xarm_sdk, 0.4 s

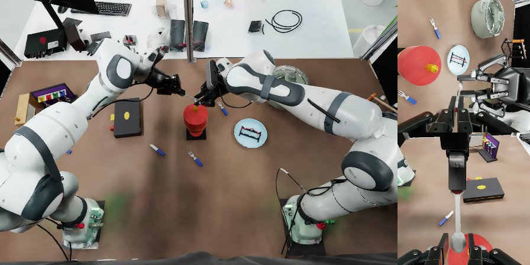R 417 -30 360, 0 70 -71, 100 0 0, 31. L 419 36 417, -2 -72 -70, 0 -70 72, 6. Camera -150 -28 1208, 44 -1 -90, -1 -100 0
right.set_servo_cartesian([416.7, -30.1, 360.1, -179.7, -44.8, 89.7])
right.set_gripper_position(296)
left.set_servo_cartesian([418.7, 36.1, 416.6, 134.3, 1.0, -0.8])
left.set_gripper_position(56)

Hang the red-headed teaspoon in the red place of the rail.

right.set_servo_cartesian([417.1, -50.4, 381.5, -177.6, -43.9, 86.6])
left.set_servo_cartesian([419.8, 51.4, 430.3, 134.3, 0.9, -0.8])
left.set_gripper_position(1)
